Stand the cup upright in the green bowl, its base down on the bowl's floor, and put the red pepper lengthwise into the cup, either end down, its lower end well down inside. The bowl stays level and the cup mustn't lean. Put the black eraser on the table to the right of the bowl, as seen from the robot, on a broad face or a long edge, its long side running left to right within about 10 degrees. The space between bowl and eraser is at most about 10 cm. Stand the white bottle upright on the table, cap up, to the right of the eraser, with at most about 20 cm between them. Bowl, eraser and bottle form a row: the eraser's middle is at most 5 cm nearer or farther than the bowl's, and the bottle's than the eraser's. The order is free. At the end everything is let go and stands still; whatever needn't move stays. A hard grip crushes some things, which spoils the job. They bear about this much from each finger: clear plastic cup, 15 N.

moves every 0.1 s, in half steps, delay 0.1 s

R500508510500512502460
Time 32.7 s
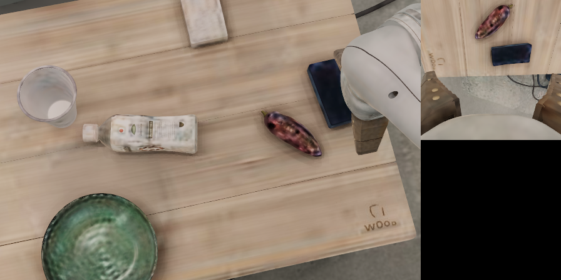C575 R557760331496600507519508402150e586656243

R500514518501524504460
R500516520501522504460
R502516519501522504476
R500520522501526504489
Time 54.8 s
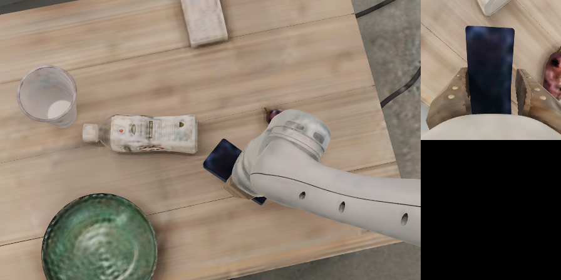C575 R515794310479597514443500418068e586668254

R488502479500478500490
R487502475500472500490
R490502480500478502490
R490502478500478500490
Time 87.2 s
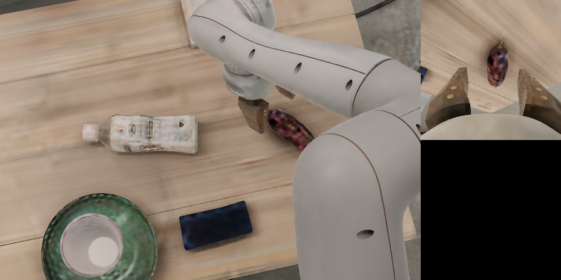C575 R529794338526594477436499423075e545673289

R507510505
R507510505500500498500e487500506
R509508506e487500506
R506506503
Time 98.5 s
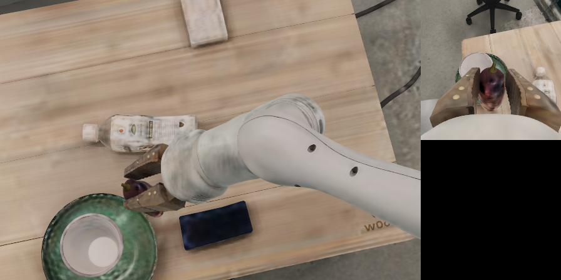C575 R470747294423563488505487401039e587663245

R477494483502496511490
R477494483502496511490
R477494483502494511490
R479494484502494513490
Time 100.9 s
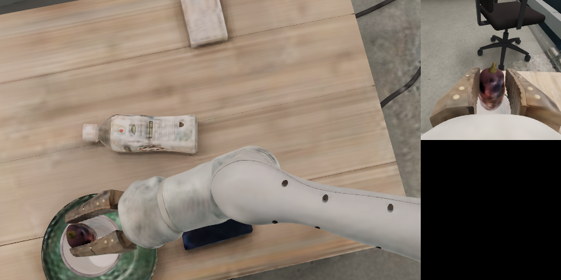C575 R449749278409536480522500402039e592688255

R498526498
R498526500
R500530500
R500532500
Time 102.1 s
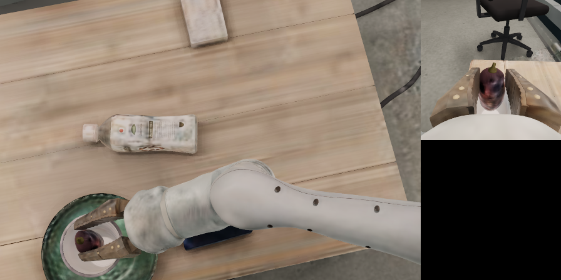C575 R449766278409536479522500402039e592699260

R498530502
R498524502
R500520502
R499514504
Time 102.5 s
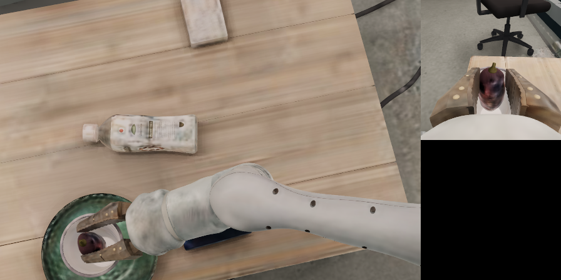C575 R449771277409536479522500403039e592703262

R497510504
R497506504500500500516
R500504502500500500516
R500502502500500500512
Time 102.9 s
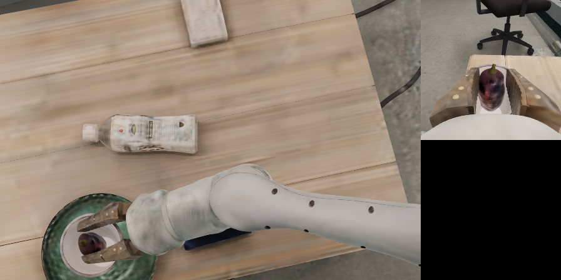C575 R449773278409536479522500403047e592704262

hold
hold
hold
hold
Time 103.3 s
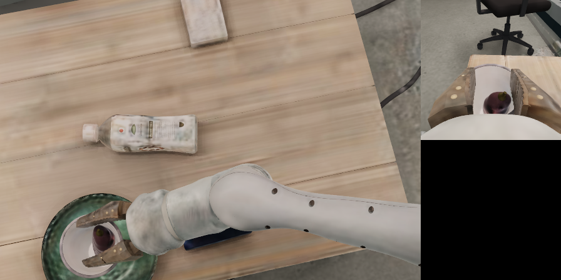C575 R449773278409536479522500403053e592704262

R506490503
R509480504
R509478506
R509478504
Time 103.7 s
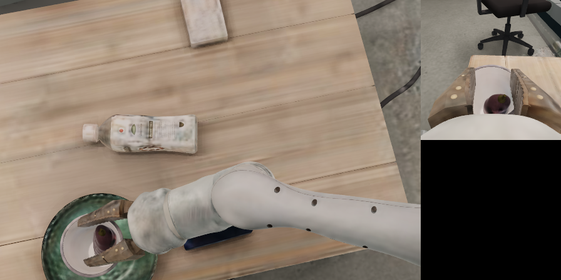C575 R450771278409536479523500403053e593703261

R511474504
R515470505
R515470507
R515470507
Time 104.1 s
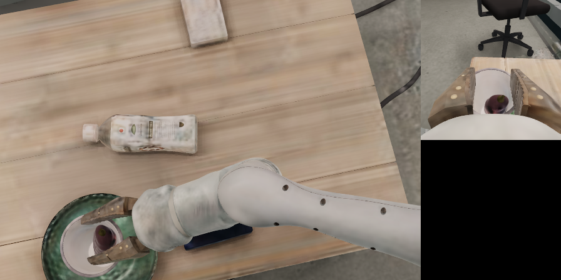C575 R452766278409536479523500403053e594700258

R513470505
R511476504
R505486505
R502494502
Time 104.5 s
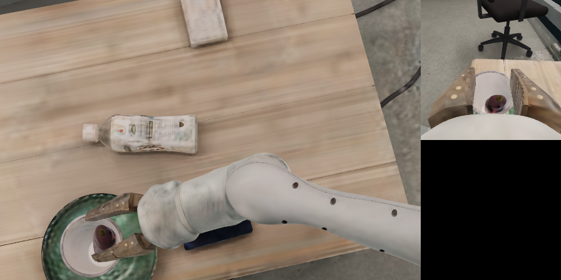C575 R454762279409536479523500403053e596697255

hold
hold
R504500513499502494540
R506504524500504488540
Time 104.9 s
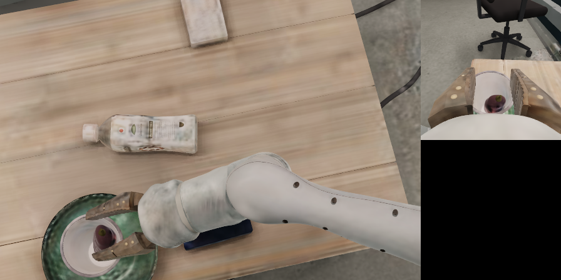C575 R455761280409537479522499402061e595696255

R504506529503504484535
R504506529503502482516
R502504519502500488506
R501504516502500490500
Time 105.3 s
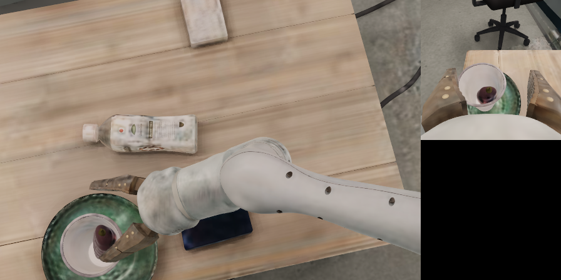C575 R456763285413546482520498402103e591688257

R504508523501502486500
R505506527501504484500
R505506527503502482500
R504506523503502486500
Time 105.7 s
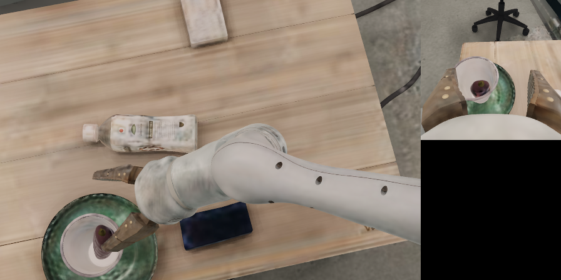C575 R457764289418555483517496402103e587681259

R502506523503502486500
R505508527503502484500
R502506529503502484500
R503508527503502484500
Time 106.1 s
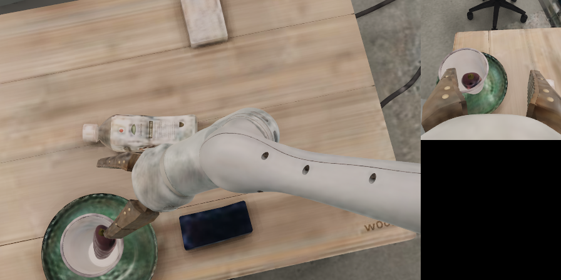C575 R458766295424563486515496401103e581674261

R502506521503500486500
R502506523503500486500
R503510527503502484500
R503510527501502484500
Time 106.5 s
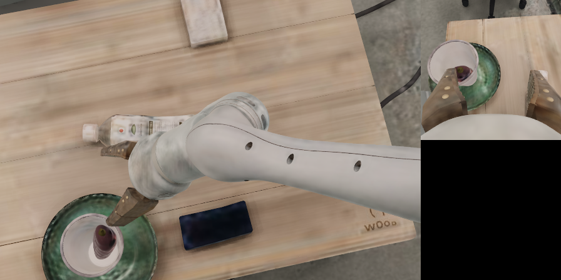C575 R459768300431571488513496401103e575668264

R503508527501502484500
R502506523503502486500
R500506520503502486500
R503510525503502484500
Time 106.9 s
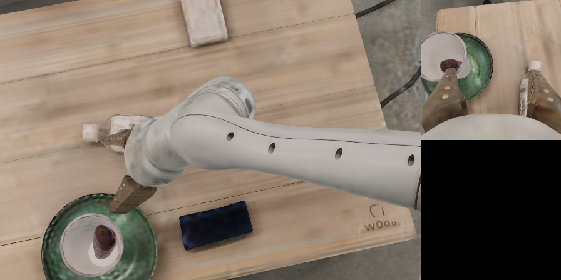C575 R460770305439579490511495401103e568664267

R503510527503502484500
R501510527503502484500
R500508520503500486500
R500508520501500486500
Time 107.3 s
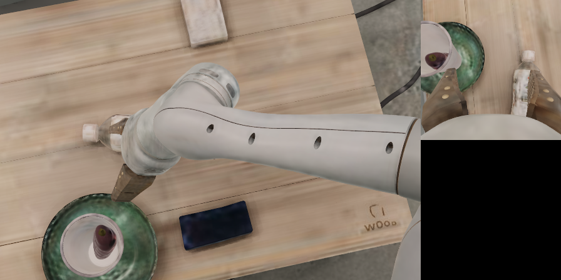C575 R461772310448585492508496400103e562661270

R503510525501502484500
R501512527503502484500
R499512524503502484500
R500510520502502488500
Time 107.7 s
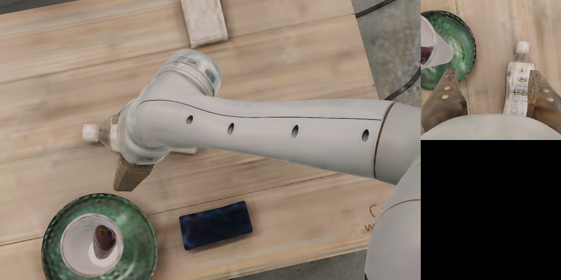C575 R463775315458591494506496400103e555659273

R500510520502502488500
R504514523501502484500
R499514524501502484500
R497514524503502484500
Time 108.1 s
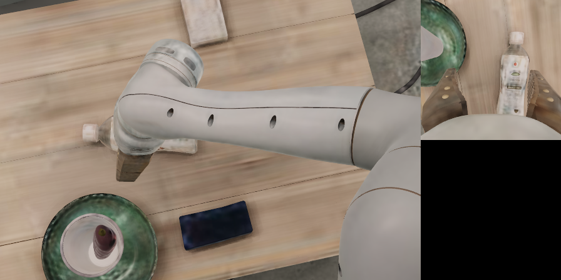C575 R464777320468595496504497400103e549659277

R500514518503502486500
R499516516500502488500
R500518518501502486500
R500518518501502486500
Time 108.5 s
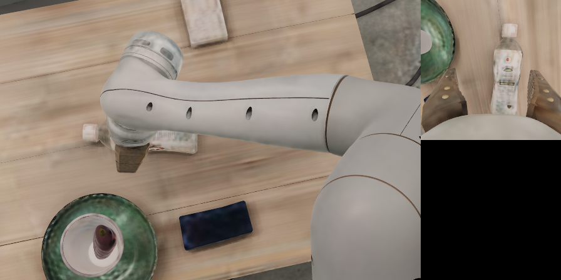C575 R465780324478597497501498400103e542659280

R499516516502500488500
R499516514502500488500
R500514510500502490500
R498512510499502494500
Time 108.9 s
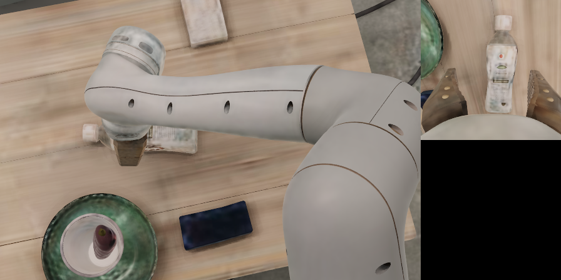C575 R465783327487599499500499400103e536661283

R500514508501500494500
R500514508501500494500
R501512506
R501510506501502496500
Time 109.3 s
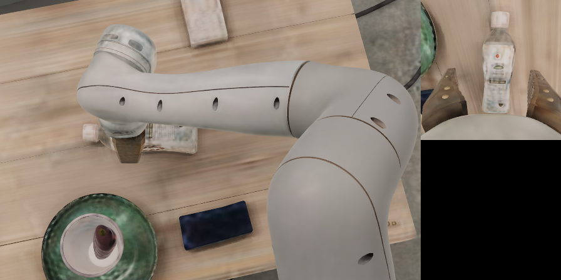C575 R465786329491600499500499400103e533662285

R501510506
R499510504501500496500
R501510504
R499510506499500496500
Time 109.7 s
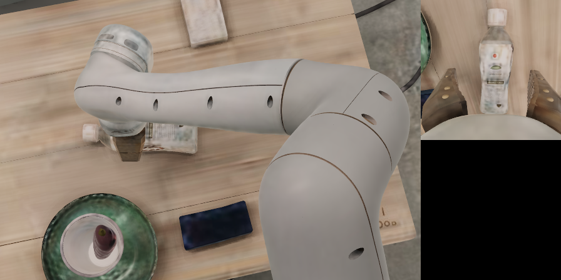C575 R466788330493600500499500400103e531663286

R501510506499502496500
R499510504501502496500
R501510504
R501510504501500496500
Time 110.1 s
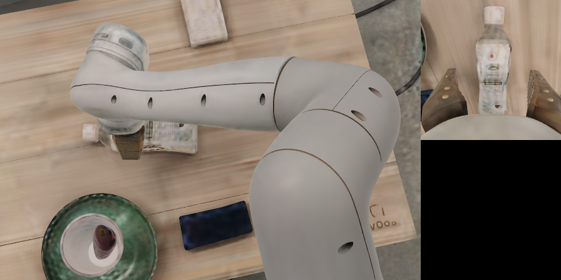C575 R466789331496600500498500400103e529664287

R501510506
R499508506501500496500
R501504504
R498502500
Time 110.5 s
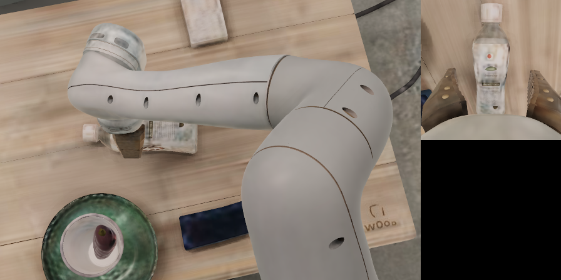C575 R466791332498600500498500400103e528665288

hold
hold
R500514500
R500526500
R500522498
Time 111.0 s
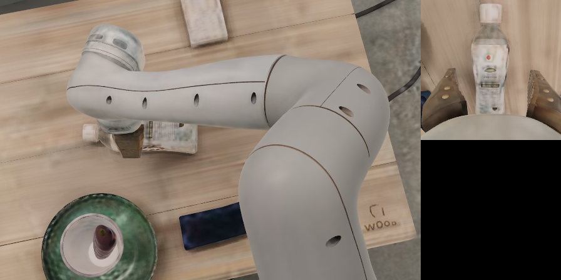C575 R466792332498600500498500400103e527666289

R500522498
R500528498
R500532498
R500530498
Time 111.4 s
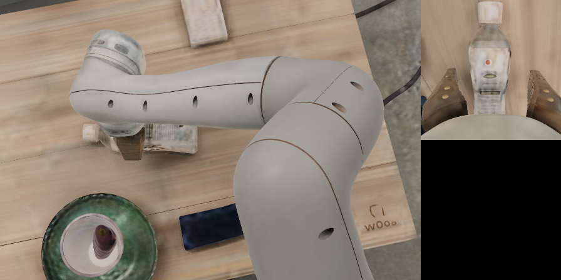C575 R466797332498600500498500400103e526668290

R500528498
R500528498
R500520498
R500512498
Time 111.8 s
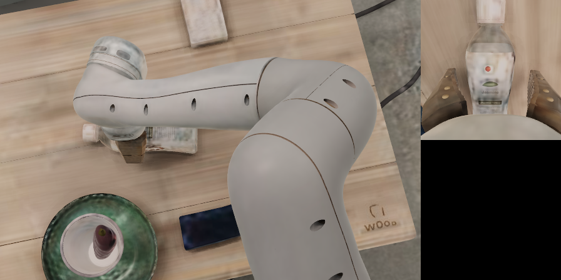C575 R466802332498600500498500400103e525671292

R500506500500500500460
R500504500500500500460
R500502500500500500460
R500500500500500500469
